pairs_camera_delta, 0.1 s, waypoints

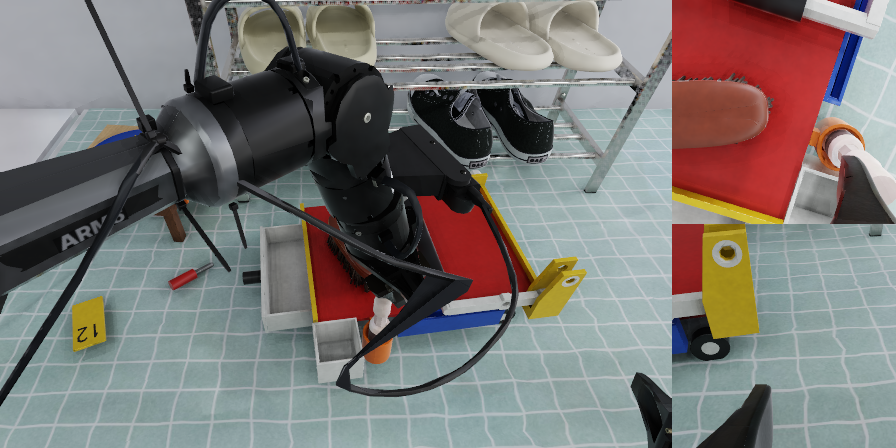R 349 159 410, 1 -41 91, 100 2 -1, 100. L 58 55 435, 27 59 76, 38 66 -65, 36. Camera 538, -1 -69 -72

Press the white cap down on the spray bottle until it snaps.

R: position x=+0 y=+0 z=+0 | L: position x=-2 y=-2 z=-3 rotation rx=-0.2 ry=-0.8 rz=+0.5 grip=+1
